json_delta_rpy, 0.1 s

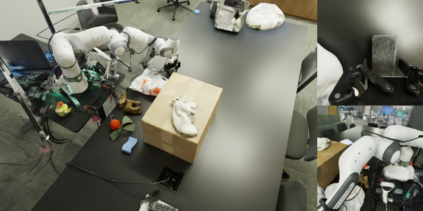R 444 618 18, 0 -1 -100, 60 80 -1, 78. Camera 1049 -654 1341, -31 53 -79, 86 50 0

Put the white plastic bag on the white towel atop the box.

{"arm": {"position": {"x": 0.2, "y": -0.6, "z": 16.0}}}
